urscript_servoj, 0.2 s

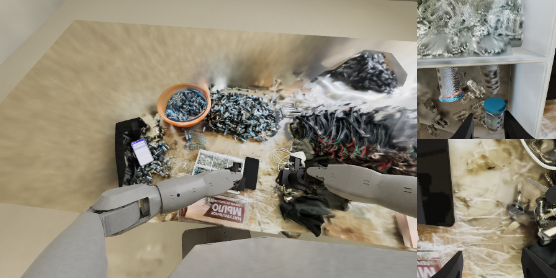R joints -26 -72 79 110 -123 -11 -40, 329 -315 135, 16 13 -98, -34 -92 -18, 50. L joints 36 18 -92 -78 107 30 -47, 356 -110 25, 1 -19 -98, -33 -93 18, 25. Torso joints -103. Base. Head -6 62. Camera 166 52 931, 47 -5 -88, -11 -99 0
servoj([-0.4556, -1.2586, 1.3759, 1.9227, -2.1500, -0.1846, -0.6918]) # right
rq_move(113) # right
servoj([0.6203, 0.3136, -1.6002, -1.3581, 1.8737, 0.5270, -0.8224]) # left
rq_move(183) # left
set_torso([-0.103])
set_base([0.000, 0.000, 0.0000])
set_head([-0.1038, 1.0813])

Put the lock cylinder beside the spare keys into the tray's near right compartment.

rq_move(111) # right
servoj([0.6203, 0.3156, -1.6000, -1.3721, 1.8785, 0.5270, -0.8464]) # left
rq_move(167) # left
